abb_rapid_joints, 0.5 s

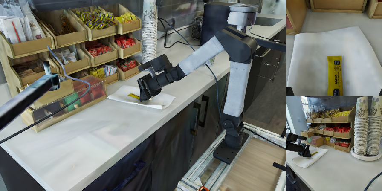R joints 4 92 48 9 2 1, 419 26 14, 81 3 -58, 4 -100 1, 41. Camera -181 747 533, 57 -67 -47, -76 -65 0
MoveAbsJ [4.2,92.2,47.5,9.3,1.9,1.2], vmax, fine, tool0;
g_MoveTo 41.3;

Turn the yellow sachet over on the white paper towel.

MoveAbsJ [4.2,92.3,47.5,9.5,1.8,1.2], vmax, fine, tool0;
g_MoveTo 29.7;
